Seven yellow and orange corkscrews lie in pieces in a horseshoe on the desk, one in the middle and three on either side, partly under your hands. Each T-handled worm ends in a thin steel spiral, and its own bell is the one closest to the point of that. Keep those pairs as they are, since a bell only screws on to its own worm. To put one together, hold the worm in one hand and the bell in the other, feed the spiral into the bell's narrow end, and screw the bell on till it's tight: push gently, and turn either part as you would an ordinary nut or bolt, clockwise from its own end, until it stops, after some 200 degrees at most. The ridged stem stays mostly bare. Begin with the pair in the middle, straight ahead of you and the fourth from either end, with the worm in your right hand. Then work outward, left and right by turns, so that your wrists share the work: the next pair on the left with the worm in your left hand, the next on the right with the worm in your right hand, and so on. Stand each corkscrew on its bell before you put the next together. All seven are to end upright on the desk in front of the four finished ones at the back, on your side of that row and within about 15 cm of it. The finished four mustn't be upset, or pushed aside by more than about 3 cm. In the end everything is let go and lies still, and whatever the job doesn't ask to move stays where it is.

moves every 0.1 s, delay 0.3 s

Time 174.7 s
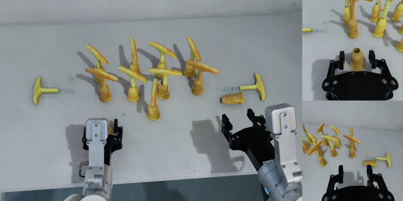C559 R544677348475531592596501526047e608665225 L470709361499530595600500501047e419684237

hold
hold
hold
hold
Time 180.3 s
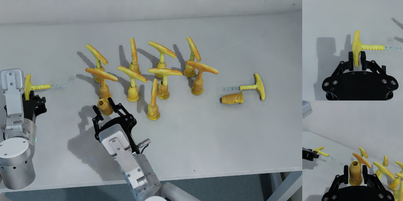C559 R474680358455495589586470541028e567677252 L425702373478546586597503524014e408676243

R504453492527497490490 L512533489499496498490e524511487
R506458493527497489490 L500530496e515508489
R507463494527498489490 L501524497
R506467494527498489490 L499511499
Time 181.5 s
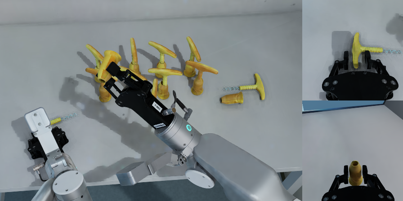C559 R480635348428440534554420472028e579658268 L432713357455547576586501551031e426686235

R504485497518499493490
R502491497513499495490
R501493499509499496490
R500497500505500498490
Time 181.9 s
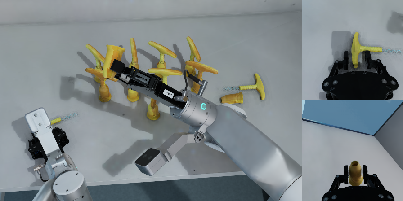C559 R482629345419442511544428447028e578651272 L433713357455547576586500551031e428687234

R500498500
hold
hold
hold
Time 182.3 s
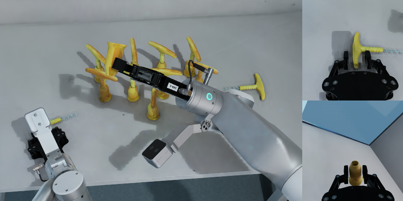C559 R483627345417445504542432439028e577647275 L432713357455547576586501551031e428687234

hold
L501493499
L502485497
L503479497500505500500
L503477497500511500500
L499485501501519500500
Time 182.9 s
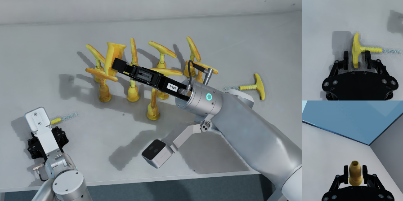C559 R483627345417445504542433439028e577647275 L433712356455547576586501550031e427687233

L498494504501525500500e454490485
L493500504500526502500e448483486
L493500504500527502500
L492499505500528502500
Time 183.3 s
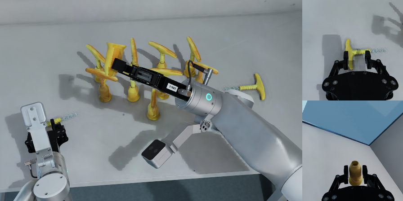C559 R483627344417445504542433439028e577647275 L436705357474547584596499530031e418685230

L493499506500528502500
L492499506500527502500
L492499506500527502500
L491499507501527502500
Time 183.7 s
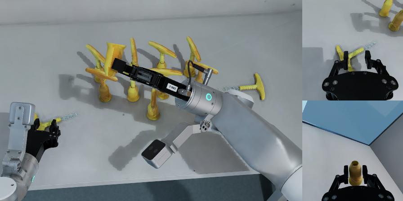C559 R483627344417445504542433439028e577647275 L437705359512547588599499487031e398676228

L491499508501528501500
L492498509500527501500
L493497510501525501500
L497496509501522501500
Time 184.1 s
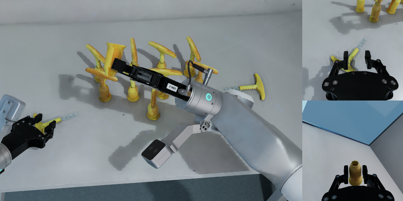C559 R483627344417445504542433439028e577647275 L437705360552547572581499442031e388663236

L498497508500518501500
L499496508501513500500
L499497507501508500500
L500499504500504500500
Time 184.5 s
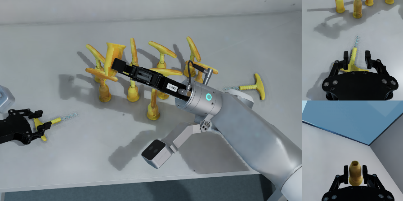C559 R483627344417445504542433439028e577647275 L435705361571547552559500420031e391658248

L500498503
hold
hold
hold
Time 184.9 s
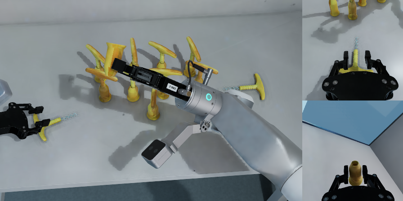C559 R483627344417445504542433439028e577647275 L435705363576547544550500414031e396655257

hold
R493500500 L502505501
R487500500 L504510503
R478500500 L508516505
R473500501 L510520506
R476499501 L508518504
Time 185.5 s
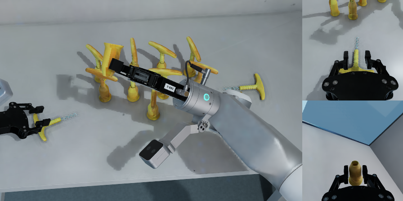C559 R480627344417445504542433439028e575647275 L436707364576547544550500414031e398655259

R483499502 L504513502
R492499502 L501509501
R498499501 L501508500
R501499501 L500504500500501500468
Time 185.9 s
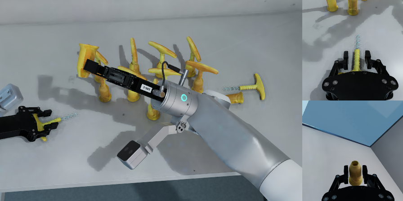C559 R471627344417445504542433439028e570648277 L438713365576547544550500414031e403656262

Re500504498 L500501500500501500468e503497504
R502499501 L500501501500500500480
R502499501 L499501501500500500491
L499500500500499500491
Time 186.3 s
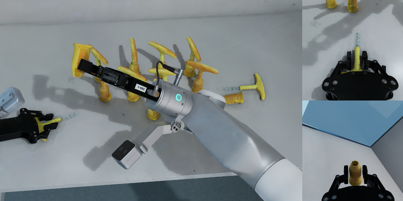C559 R469627344416445504542433439028e568648277 L439715365577547544550500413015e406655264

L500500500500499500491e496501497
L498501499
hold
hold
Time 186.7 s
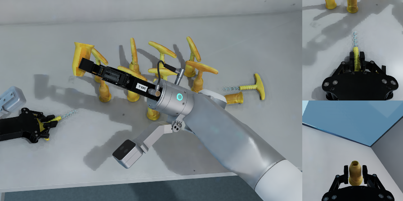C559 R470627344417445504542433439028e568649276 L439715365577547544550500413010e407655265

hold
L500492500
L500484500
L502469496499501497491
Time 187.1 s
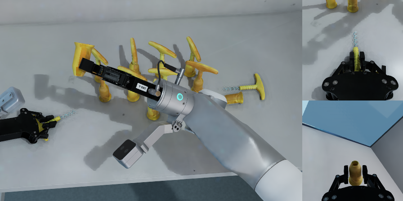C559 R470627344417445504542433439028e568649276 L439715365577547544550500413010e405655264

L505459491498501494491
L512451478494502487491
L519448466490503480491
L521449462488504476491
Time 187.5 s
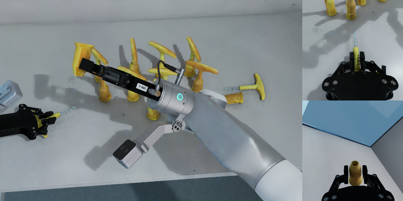C559 R470627344417445504542433439028e568649276 L440707364578545543549497413010e400655260

L521452462487505474491
L518458467486505474491
L516464471486504474491
L513470476486504474491
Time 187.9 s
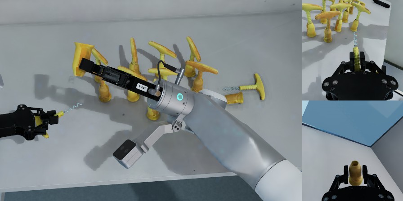C559 R470627344417445504542433439028e568649276 L448686351591525534540469414010e392656251

L512474478486505473491e501509491
Re499505498 L512477483486504473491e504510492
Re498506498 L511482483485505474491
L511481483485505473491
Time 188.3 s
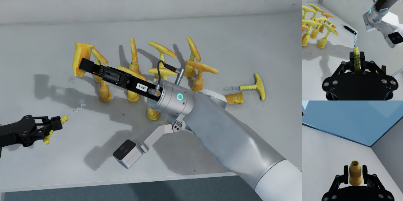C559 R470627344417445504542433439028e568649276 L454670340596494526517440422010e391661245

L510480484486504473491
L510481485486504473491
L510481485486505473491
L510481484486505473491
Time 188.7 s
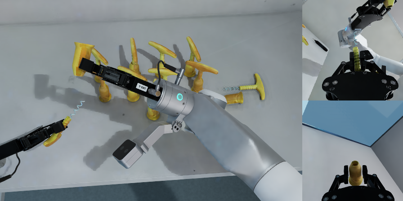C559 R470627344417445504542433439028e568650276 L458661334589462525485424436010e394666241

L509481484485504473491
L509482484485504473491
L509482483486505474491e524524470
L509482488489504477491e524520475
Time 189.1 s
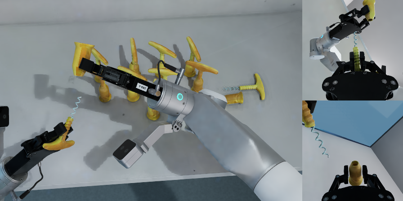C559 R470627344417445504542433439028e568650276 L461653329570436531452425454010e399675233

L506481493491503480491
L506483502495502489491
L505485509498501495491
L502490508
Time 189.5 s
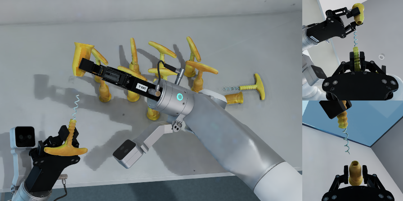C559 R470627344417445504542433439028e568650276 L464646324547422542426440471010e407683224

L501495502
hold
hold
L501497501
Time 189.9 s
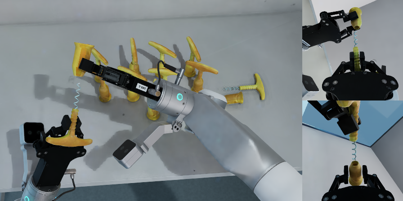C559 R470627344417445504542433439028e568650276 L466641326542420544421444474010e410684224

L501495502500501501491
L501493503
L500492504
L500494503
L501494503
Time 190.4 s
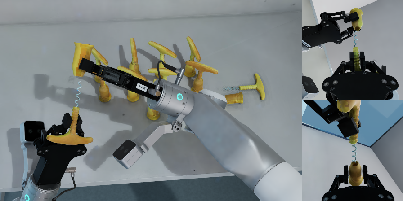C559 R470627344417445504542433439028e568650276 L466641327543421544422444474010e410684225

L501494505e508503503
L501495505e509503503
L500495505
L501495505
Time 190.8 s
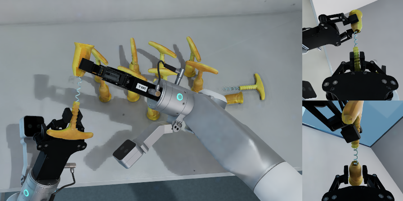C559 R470627344417445504542433439028e568650276 L466639328543421543422443475010e410683226

L500495505
L500495505
L500494505
L501495505e509503504
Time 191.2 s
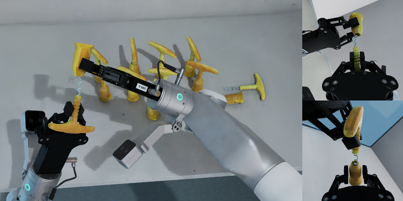C559 R470627344417445504542433439028e568650276 L467637331543421543422443474010e412684227

L501495505e511503504
L500495505
L500495505
L500495505
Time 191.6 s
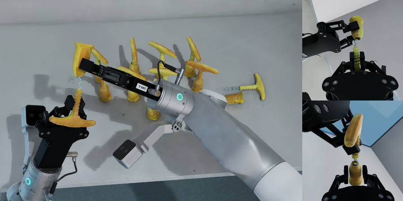C559 R470627344417445504542433439028e568650276 L467636333543421543422443475010e413684229

L500494505
L500495504
L501496503e509502503
L501496504e510503503
